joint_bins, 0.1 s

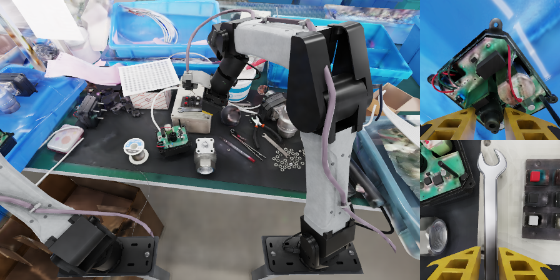R joints 23 121 102 -63 -24 -59, 375 9 103, -5 43 -90, 99 -7 -9, 13. L joints 55 137 134 -86 0 15, 265 611 110, 0 2 -100, 65 -76 -1, 22. Camera -76 0 566, 59 0 -81, -1 -100 0

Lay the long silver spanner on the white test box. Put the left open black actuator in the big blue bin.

128 128 128 128 128 128 0 128 130 128 128 128 128 0
